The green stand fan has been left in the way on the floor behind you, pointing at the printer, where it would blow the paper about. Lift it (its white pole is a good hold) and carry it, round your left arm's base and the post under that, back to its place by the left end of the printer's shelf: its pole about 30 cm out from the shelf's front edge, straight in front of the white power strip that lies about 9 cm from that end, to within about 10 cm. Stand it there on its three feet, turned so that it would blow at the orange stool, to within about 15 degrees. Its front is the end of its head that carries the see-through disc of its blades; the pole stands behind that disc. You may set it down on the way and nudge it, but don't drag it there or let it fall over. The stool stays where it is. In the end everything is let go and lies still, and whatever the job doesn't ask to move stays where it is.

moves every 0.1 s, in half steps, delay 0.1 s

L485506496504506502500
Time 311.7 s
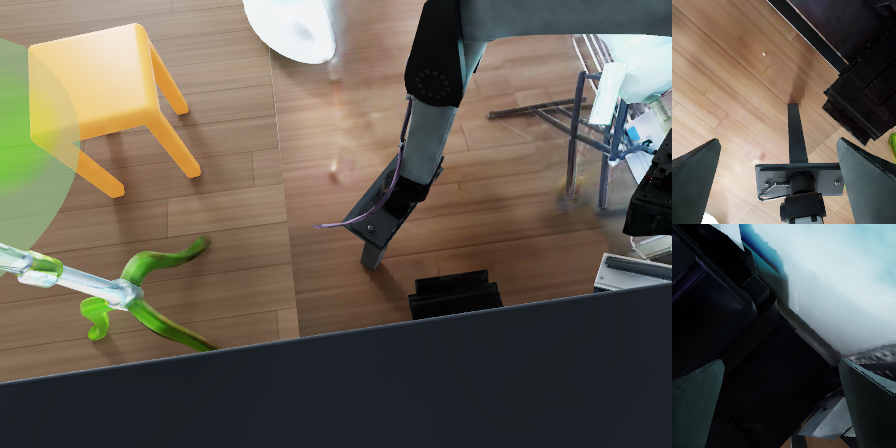C570 R499594168567553448439500421087 L590597288536589471437501422087

L471512494508514501500
L437524489514528502500
L410528489518540501500
L380532489520558500500
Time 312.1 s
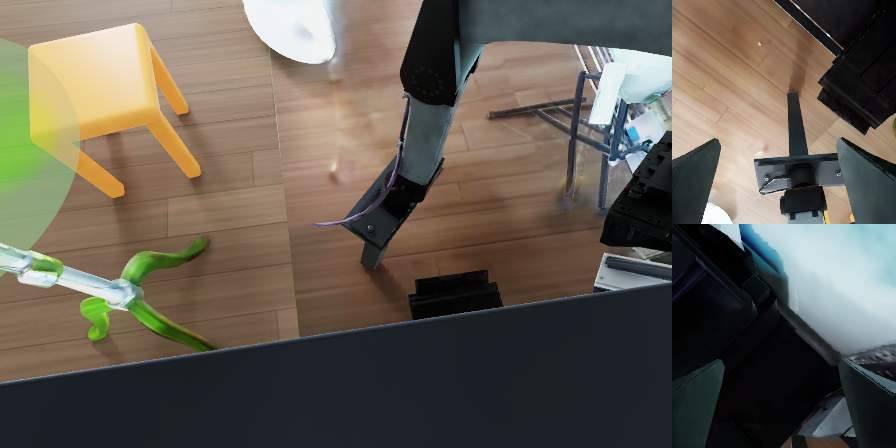C570 R499594168567553448439500421087 L586600286531591473432501426087

L367536492520568500500
L362544492517576502500
L366546494512578506500
L369546498507578510500
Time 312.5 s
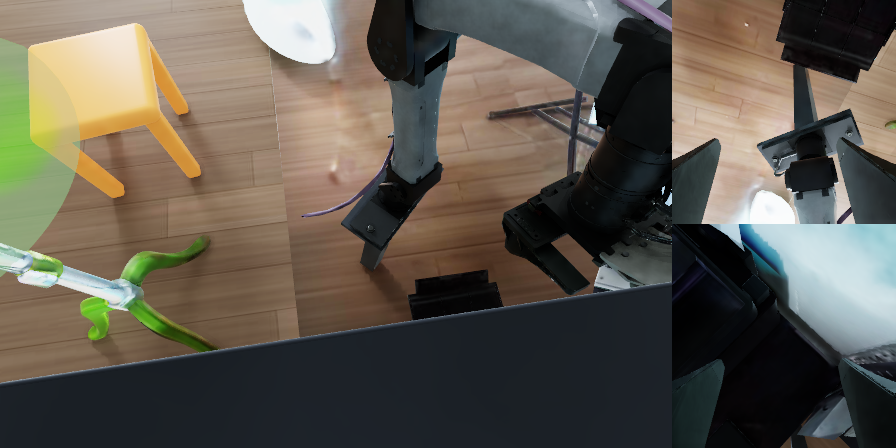C570 R499594168567553448439500421087 L560609282515596474408504461087

L367546499502578513500
L366546500499578518500
L364544498495578524500
L364542498491576529500
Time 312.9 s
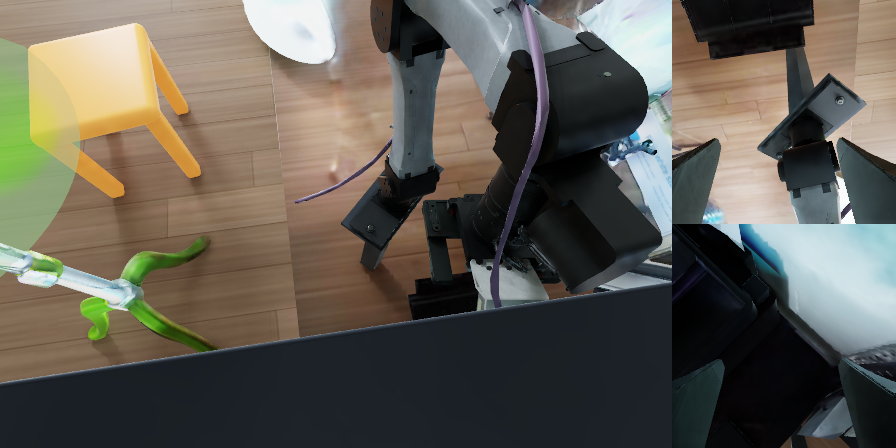C570 R499594168567553448439500421087 L538618283497597477400498505087

L364542501492576533500
L360540506491578534500
L358538510490578537500
L355536516490578537500
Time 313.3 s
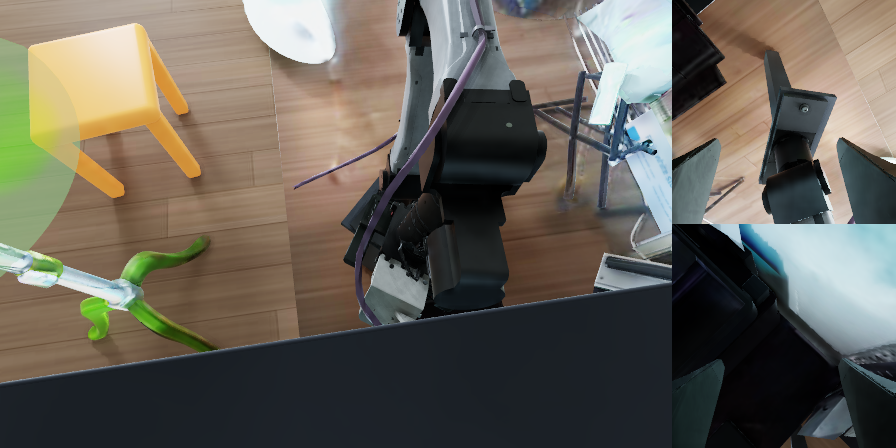C570 R499594168567553448439500421087 L517627282474595481413486546087

L353536520491576539500
L346538524491574539500
L344542528491574539500
L344544531495564536500
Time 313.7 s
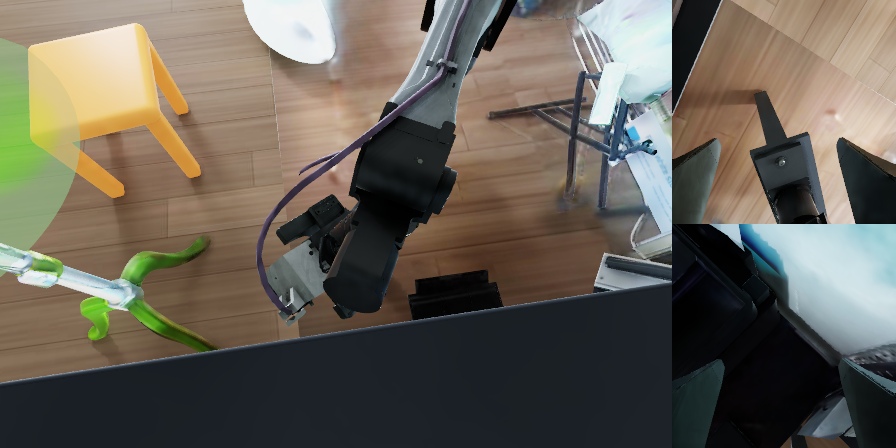C570 R499594168567553448439500421087 L493635282452587489443479580087

L346544534498556534500
L348544533500546530500
L352546532501538529500
L355546530503530528500
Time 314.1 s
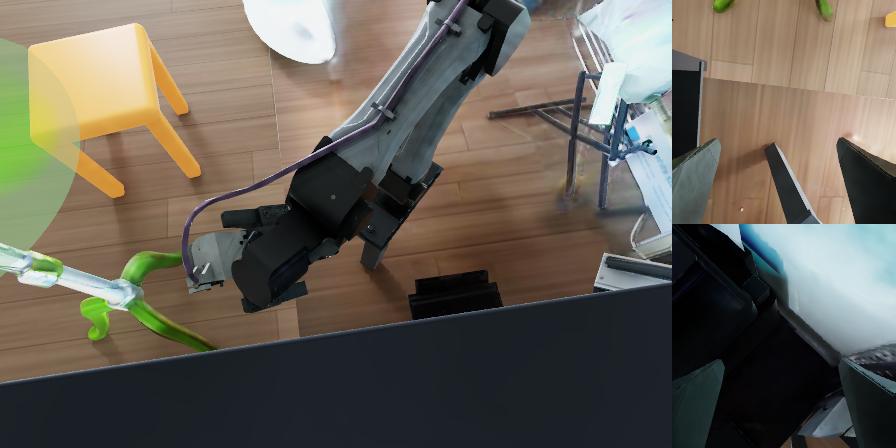C570 R499594168567553448439500421087 L469643284436577499473479594087

L360548526505524526500
L361550521509520528500
L361552518511518529500
L361552514511520532500
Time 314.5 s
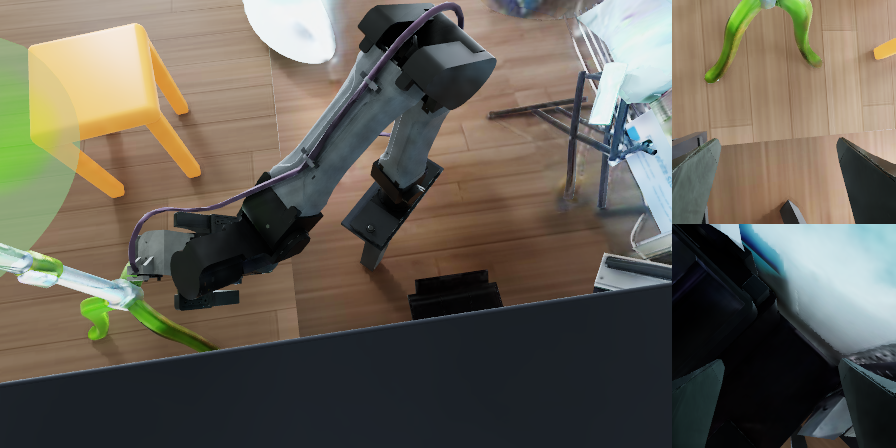C570 R499594168567553448439500421087 L439653285422563507494482598087

L357544509510522537500
L349532498507526547500
L345526493505530554500
L365526493500534554500
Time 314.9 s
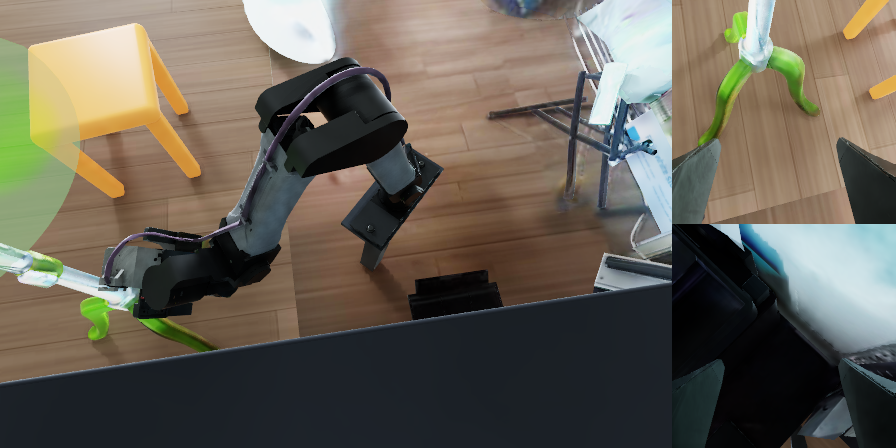C570 R499594168567553448439500421087 L419663284413547514506482598087

L385526496499536553500
L417516499496534545500
L438510501496530538500
L460498503496526528500
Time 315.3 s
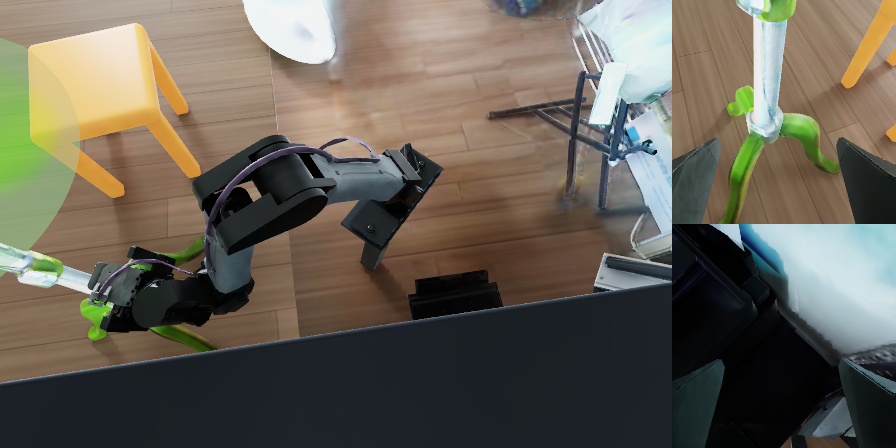C570 R499594168567553448439500421087 L397671280405517527526492596087

L471494501495520521500
L484490502497514512500
L490488500499510508500
L492488499498506507500
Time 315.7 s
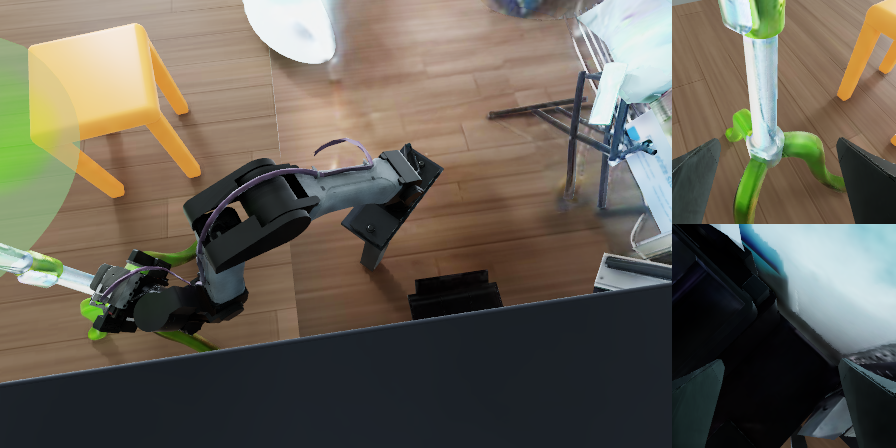C570 R499594168567553448439500421087 L393672281406509534534496594087

L492488496498506507500
L492490496498504504500
L494490495498504504500
L492490493
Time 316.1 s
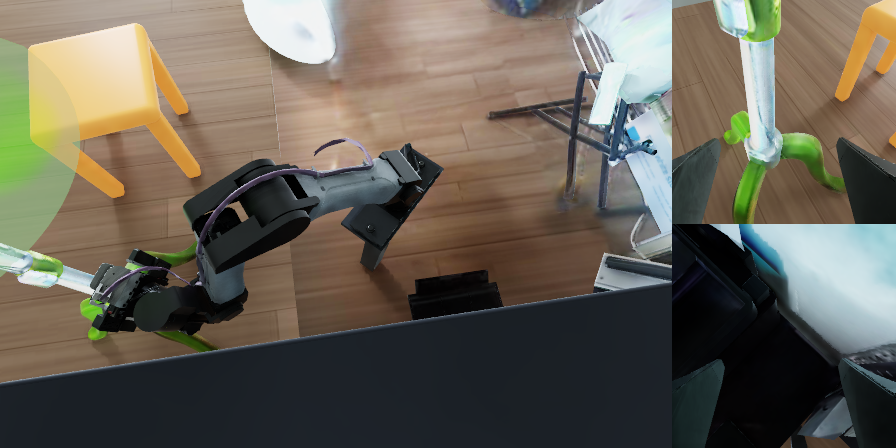C570 R499594168567553448439500421087 L393671281407508535535496594087

L492490493
L492490493
L492490493
L492490493
L494494495
L499498496
L500502497
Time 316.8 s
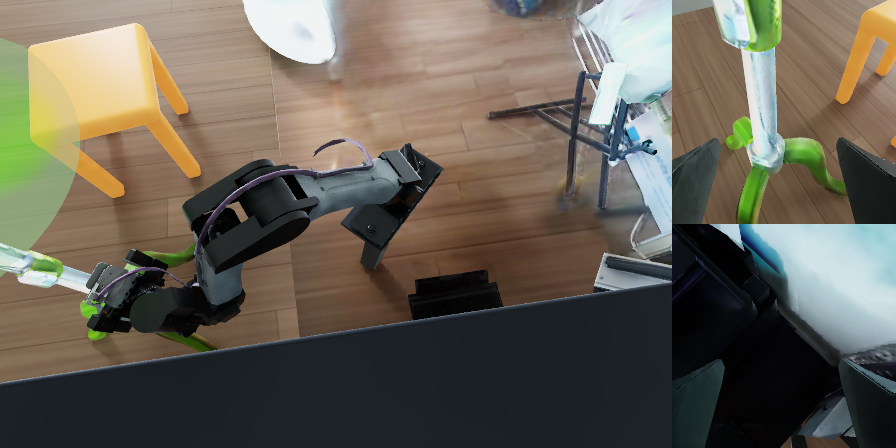C570 R499594168567553448439500421087 L392670281407507537537498593087

L502502496
L501502494
L501502494
L501502494
L501502494
L501502494
L499502496
hold
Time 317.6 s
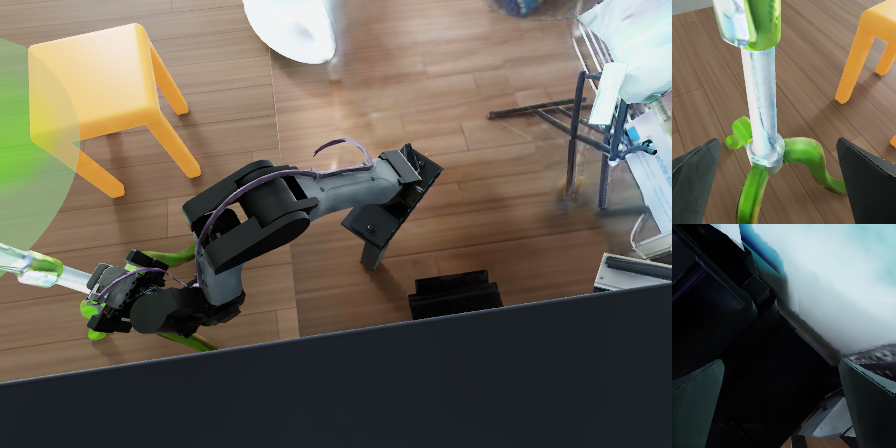C570 R499594168567553448439500421087 L392670281407507537537498593087

hold
hold
L484514492499506496500
L468528487498510494500
L449538485494516495500
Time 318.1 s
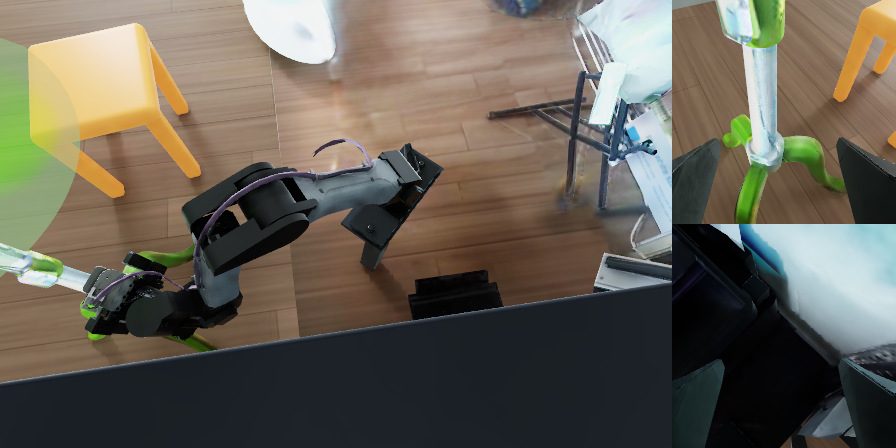C570 R499594168567553448439500421087 L391671280408508538537496593087

L440540490491522494500
L445532496489522498500
L438518511486524505500
L430514527486528505500
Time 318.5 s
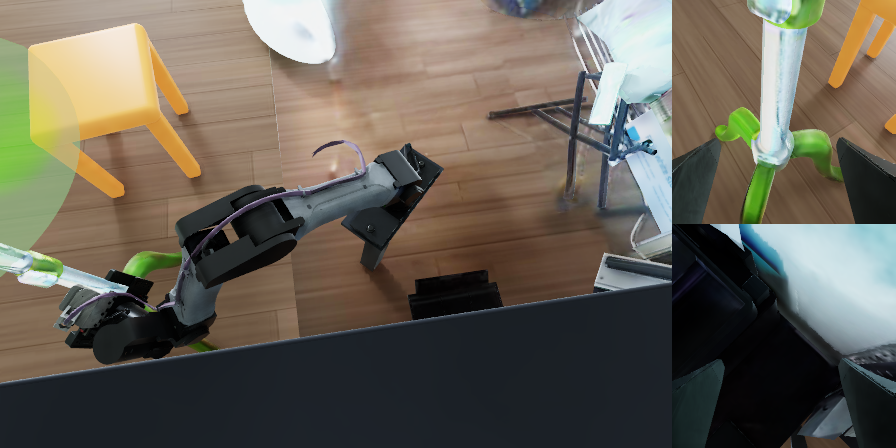C570 R499594168567553448439500421087 L381680276412515545545492589087

L435514530489526506500
L442506546490524507500
L451500549493522508500
L458496544495518506500
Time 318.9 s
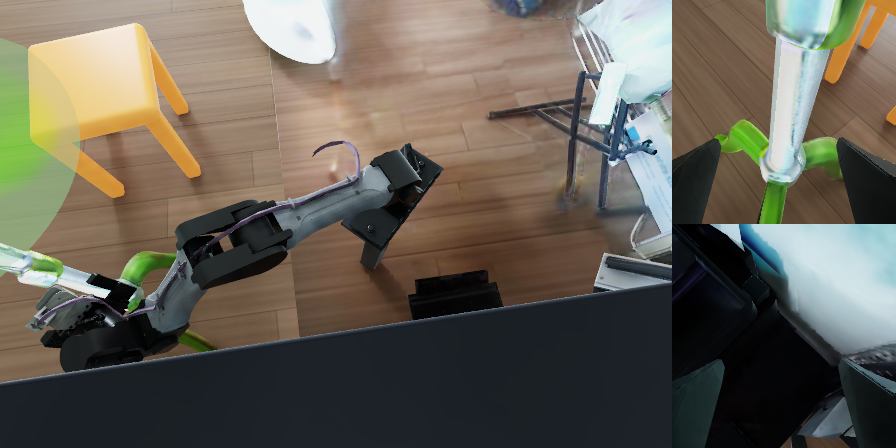C570 R499594168567553448439500421087 L373683277417517553553494585087

L464494539495516506500
L474496532496512505500
L480498530496510505500
L483500530497508502500
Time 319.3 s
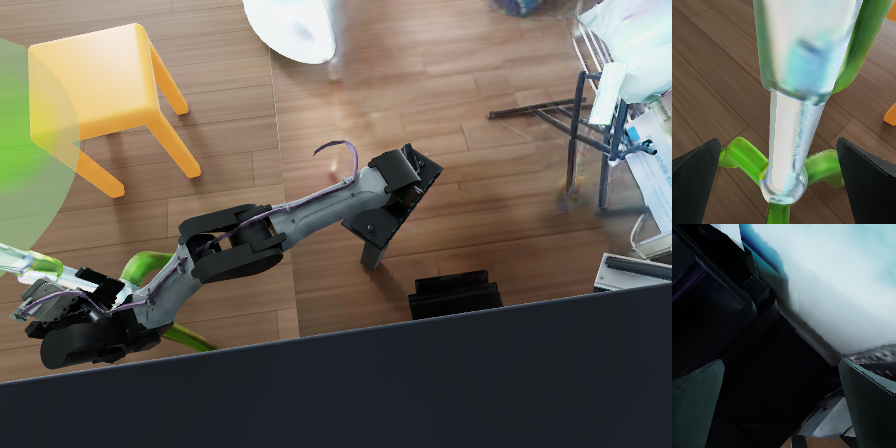C570 R499594168567553448439500421087 L366682281420516558558495581087

L483502530497506502500
L481500531496506505500
L480502530497506502500
L481502529498506501500
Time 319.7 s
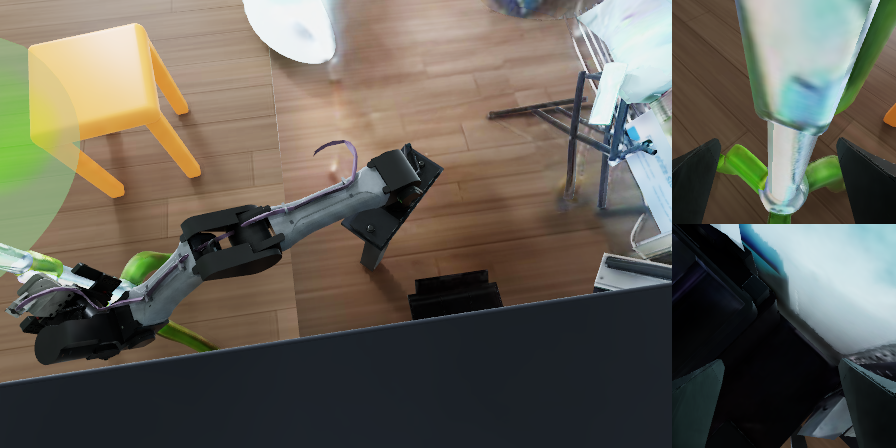C570 R499594168567553448439500421087 L364682283421516560560496580087

L485502524
L490500520
L493502518
L495502516
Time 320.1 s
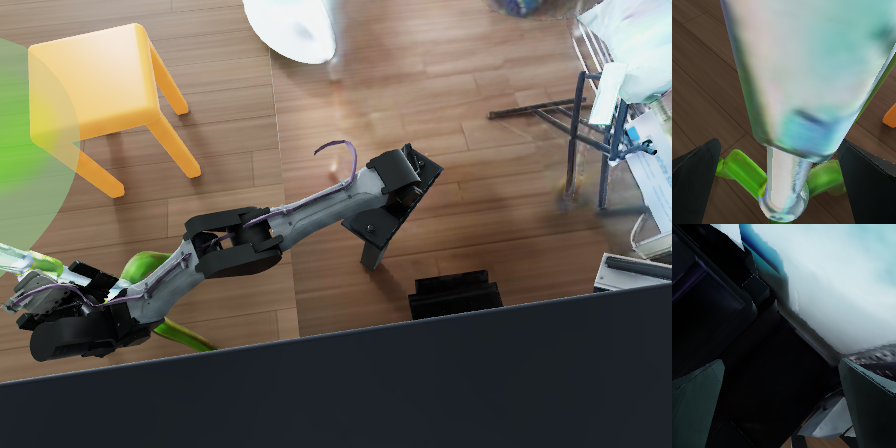C570 R499594168567553448439500420087 L362682284422516561561496579087

L496502518
L496502518
L496504518
L496504518
L496502518
L496502518
L496502518
L496502518
L496502518
L496502518
L496502515
